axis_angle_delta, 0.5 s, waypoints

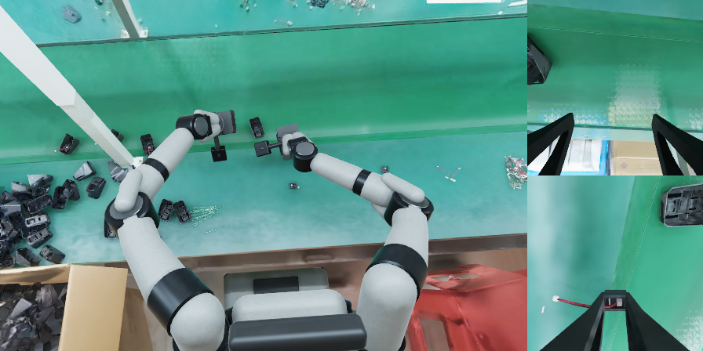R 531 -49 51, 33 7 -94, 92 19 34, 19. L 590 170 109, 49 4 -87, -10 100 -1, 75. Camera 39 36 1120, 34 0 -94, -5 -100 -1

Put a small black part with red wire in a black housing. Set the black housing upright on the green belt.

right position: 4.3 5.2 0.0; rotation: 0.19 -0.85 0.49 5.6; gripper: 1.2
left position: -0.1 4.5 2.4; rotation: 0.12 0.34 -0.93 3.1; gripper: 7.6
